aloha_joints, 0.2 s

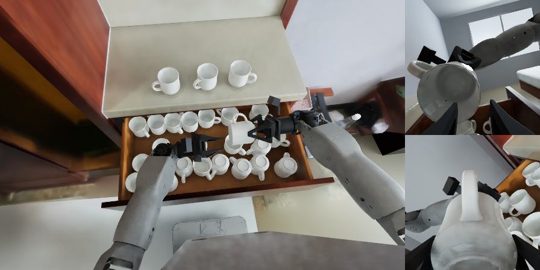R joints 0 -38 20 91 -47 -34 71, 439 -134 283, -2 100 -4, 67 -2 -74, 73. L joints -2 12 -19 -81 29 -33 82, 405 -35 264, -8 -94 34, -97 0 -23, 32. Torso joints -44. Base. Head -6 66. Camera 166 53 897, 40 -4 -91, -10 -99 0
[-0.042, 0.203, -0.340, -1.407, 0.499, -0.579, 1.436, 0.36, 0.007, -0.659, 0.350, 1.584, -0.823, -0.599, 1.241, 0.81, -0.044, 0.000, 0.000, 0.000, -0.099, 1.152]

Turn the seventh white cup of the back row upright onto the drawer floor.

[-0.042, 0.203, -0.340, -1.407, 0.499, -0.579, 1.436, 0.38, 0.006, -0.659, 0.350, 1.585, -0.825, -0.596, 1.243, 0.36, -0.044, 0.000, 0.000, 0.000, -0.099, 1.153]
